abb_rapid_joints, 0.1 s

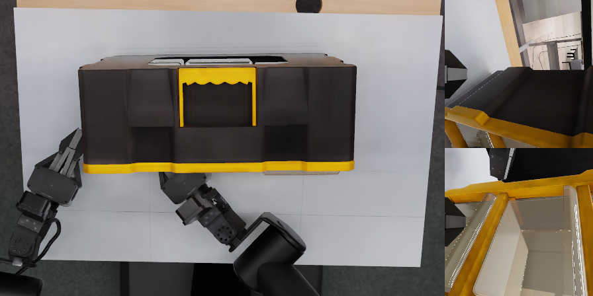R joints 5 0 44 -53 6 -31 -5, 283 132 70, 70 67 -23, 69 -72 -1, 0. L joints 34 28 -5 -90 15 -17 -14, 289 266 84, 83 -37 -43, -41 -91 0, 0. Camera 515 4 1173, -21 0 -98, 2 -100 0
T_ROB_R: MoveAbsJ [4.6,-0.1,44.5,-53.0,6.0,-30.5,-5.1], vmax, fine, tool0;
T_ROB_R: g_MoveTo 0.0;
T_ROB_L: MoveAbsJ [34.5,28.0,-4.8,-89.8,15.5,-17.0,-13.8], vmax, fine, tool0;
T_ROB_L: g_MoveTo 0.0;

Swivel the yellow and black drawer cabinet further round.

T_ROB_R: MoveAbsJ [4.7,-0.2,44.5,-53.4,6.0,-30.6,-5.1], vmax, fine, tool0;
